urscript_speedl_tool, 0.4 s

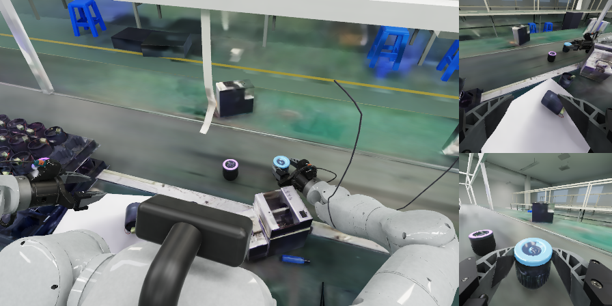R 187 700 695, -46 17 87, 88 0 47, 58. L -363 567 478, 54 58 61, 76 -2 -65, 79. Camera 774, 0 68 73, 100 0 0

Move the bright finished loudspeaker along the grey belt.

speedl(in_tool([-0.020, 0.000, 0.004, 0.00, 0.00, 0.00]), a=5) # right
rq_move(201) # right
speedl(in_tool([0.000, 0.000, 0.000, 0.00, 0.00, 0.00]), a=5) # left
rq_move(0) # left
